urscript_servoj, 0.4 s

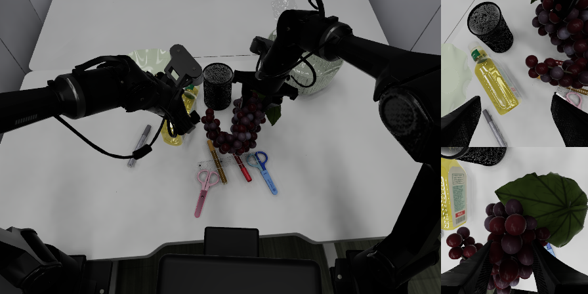R joints 27 111 -85 16 63 23, 348 -85 152, 5 28 -96, -9 -96 -28, 40. L joints -43 88 -59 16 34 1, 311 74 186, 49 -25 -84, -74 -63 -24, 80. Camera -114 -1 697, 54 -1 -84, -1 -100 1
servoj([0.4626, 1.9445, -1.4893, 0.2795, 1.0934, 0.4079]) # right
rq_move(154) # right
servoj([-0.7521, 1.5441, -1.0365, 0.2875, 0.5945, 0.0095]) # left
rq_move(52) # left

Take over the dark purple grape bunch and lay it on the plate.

servoj([0.5128, 1.9904, -1.5730, 0.4102, 1.0331, 0.6862]) # right
rq_move(255) # right
servoj([-0.8255, 1.4006, -0.9231, 0.3544, 0.5160, 0.1049]) # left
rq_move(50) # left
